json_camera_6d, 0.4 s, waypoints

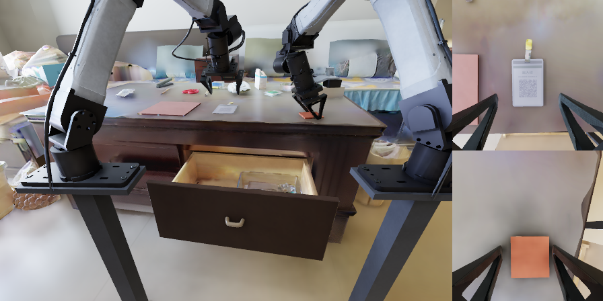R 291 -131 693, 45 79 43, 4 46 -89, 79. L -6 -219 750, 10 62 77, 98 7 -19, 98. Camera 225, -3 -89 -46
{"right": {"position": [0.291, -0.131, 0.693], "rotation": [0.893, -0.417, -0.168, 0.045, 0.455, -0.889], "gripper": 0.079}, "left": {"position": [-0.006, -0.219, 0.750], "rotation": [0.169, -0.778, 0.605, 0.980, 0.069, -0.185], "gripper": 0.098}}

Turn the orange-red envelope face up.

{"right": {"position": [0.291, -0.129, 0.691], "rotation": [0.892, -0.419, -0.167, 0.040, 0.443, -0.896], "gripper": 0.068}, "left": {"position": [-0.007, -0.214, 0.751], "rotation": [0.172, -0.770, 0.614, 0.980, 0.074, -0.183], "gripper": 0.098}}
